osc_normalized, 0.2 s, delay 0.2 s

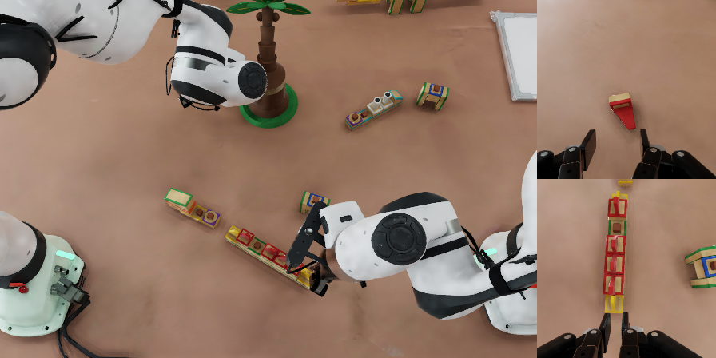R -31 -89 133, 13 23 -96, 89 -46 1, 17. L 434 203 63, 45 47 -76, 60 -79 -13, 50. Camera -236 -6 1048, 40 2 -92, 0 -100 -2

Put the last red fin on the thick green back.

[0.000, 0.000, 0.000, 0.000, 0.000, 0.000, 0.63, 0.026, 0.014, -0.016, -0.017, -0.042, 0.045, -0.11]
